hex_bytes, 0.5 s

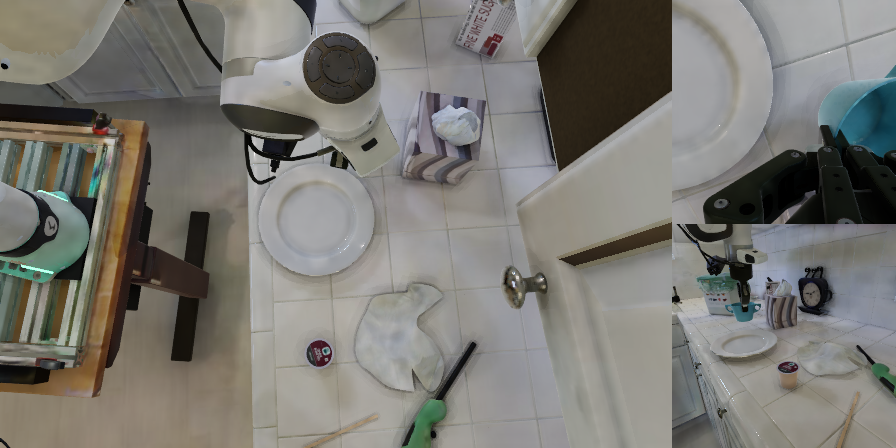R 20 724 326, 5 97 23, 21 -24 95, 5. Camera 824, 0 97 23, 100 0 0

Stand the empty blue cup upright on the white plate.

86E55D75F800800800FF6
